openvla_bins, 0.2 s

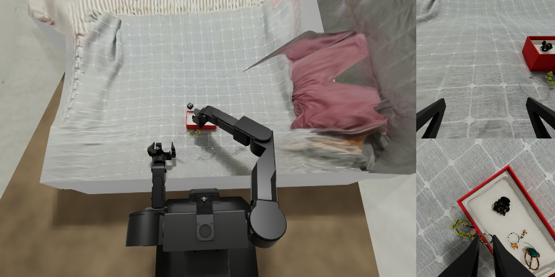R -62 -99 1281, -36 17 92, 58 -73 36, 16. L -252 31 1238, -2 -74 67, 100 -1 2, 99. Camera 1235, 1 -38 -93

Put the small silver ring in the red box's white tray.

133 119 137 135 120 122 35 128 128 128 128 128 128 252
